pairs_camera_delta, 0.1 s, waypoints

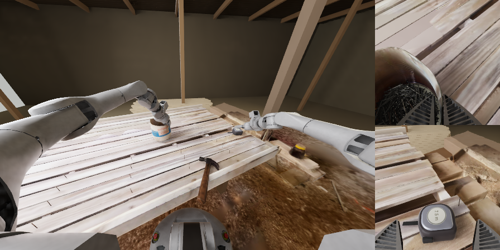R 463 21 888, 2 13 99, 100 1 -2, 106. L -152 2 843, 16 43 89, 94 20 -27, 10. Base. Camera 663, 0 -88 -48

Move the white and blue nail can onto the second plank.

R: position x=+0 y=-1 z=+0 rotation rx=-0.1 ry=+0.0 rz=+0.1 grip=+2 | L: position x=+1 y=+12 z=+7 grip=-10 | base forward=+0 left=+0 turn_left=+0.0
